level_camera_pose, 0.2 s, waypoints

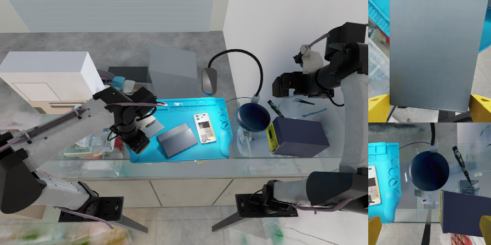R 344 461 402, -3 88 47, 100 2 3, 94. L -175 627 315, -12 98 13, 77 18 -61, 72. Camera 762, 1 85 52, 100 -2 0
R586615351497588547600502503094 L456657329488598513577518439072

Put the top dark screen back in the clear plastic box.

R586615351497589546600502503094 L443652332484599505592517464058
